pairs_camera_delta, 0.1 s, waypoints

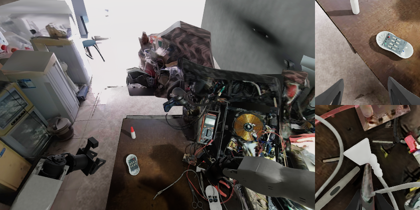R 256 359 791, -18 55 82, 73 -48 49, 16. L -269 247 719, 42 17 89, 78 43 -45, 59. Base. Camera 827, 0 -71 -70

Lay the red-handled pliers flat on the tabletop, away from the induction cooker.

R: position x=+11 y=+4 z=-6 rotation rx=-0.5 ry=-0.1 rz=+0.2 grip=-16 | L: position x=+0 y=+1 z=+0 rotation rx=+0.1 ry=-0.3 rz=-0.2 grip=+1 | base forward=+0 left=+0 turn_left=+0.0
